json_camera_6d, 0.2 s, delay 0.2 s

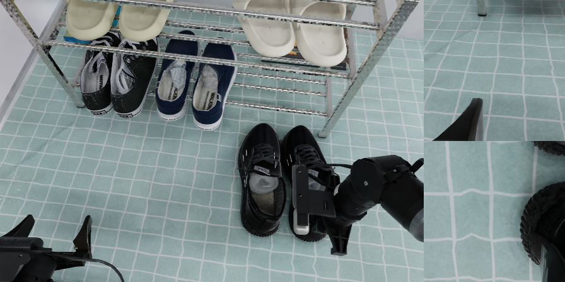R 213 165 614, -12 49 86, 12 -86 50, 19. L -287 154 571, -1 -62 78, 100 3 3, 100. Camera 690, 0 -46 -89
{"right": {"position": [0.213, 0.165, 0.614], "rotation": [-0.986, -0.162, -0.044, 0.118, -0.855, 0.504], "gripper": 0.019}, "left": {"position": [-0.287, 0.154, 0.571], "rotation": [0.046, -0.780, -0.624, 0.999, 0.033, 0.032], "gripper": 0.100}}

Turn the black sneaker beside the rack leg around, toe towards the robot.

{"right": {"position": [0.210, 0.165, 0.558], "rotation": [-0.986, -0.160, -0.048, 0.115, -0.861, 0.496], "gripper": 0.000}, "left": {"position": [-0.287, 0.154, 0.571], "rotation": [0.046, -0.780, -0.624, 0.999, 0.033, 0.032], "gripper": 0.100}}
